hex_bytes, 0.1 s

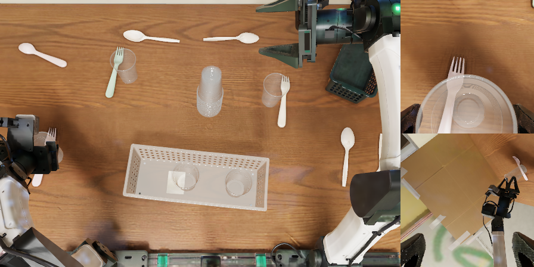R 118 525 377, -94 30 14, 16 79 -59, 72. L -374 799 248, -2 77 64, 100 3 0, 73. Camera 904, 1 94 33, 100 -1 0

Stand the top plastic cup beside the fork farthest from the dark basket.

80080080080080080039280D7FB7FD80880E804393
